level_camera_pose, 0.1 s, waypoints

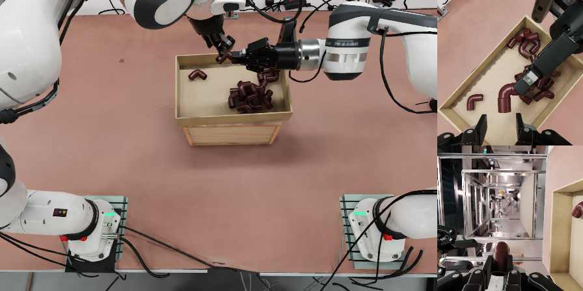R 36 642 483, -100 1 -1, 1 100 0, 22. L -19 584 472, 13 98 15, 71 1 -70, 41. Camera 1047, -2 95 32, 100 2 0
R509660371400501499501600500022 L495646368513598515571501430041

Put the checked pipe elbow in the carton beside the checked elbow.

R509660371400501500501600501001 L495646368514598514571500430041
